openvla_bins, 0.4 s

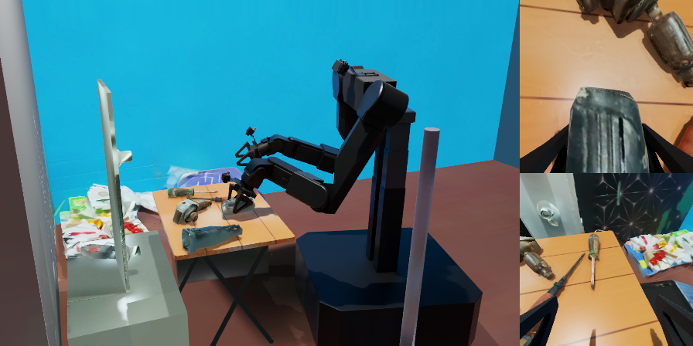R -87 -57 2132, -92 38 4, -10 -35 93, 99. L -100 123 1935, -54 82 20, -34 -43 84, 66. Camera 817, 0 -94 -34

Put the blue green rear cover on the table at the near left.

128 128 128 128 128 128 252 127 126 127 128 127 128 64
